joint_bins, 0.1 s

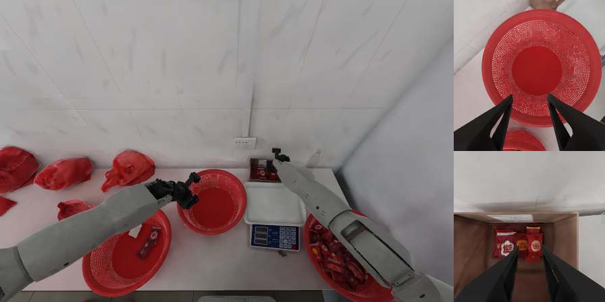R joints -32 -20 41 56 -63 -39 -31, 739 -202 96, 49 -5 -87, -8 -100 1, 40. L joints 30 60 -63 -103 52 41 4, 517 218 190, 35 -35 -87, -71 -71 0, 61. Torso joints -113. Base. Camera 159 61 912, 66 0 -75, 0 -100 0

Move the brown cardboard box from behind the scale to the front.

128 127 125 134 124 122 123 96 128 128 128 128 128 128 128 172 128 128 128 128
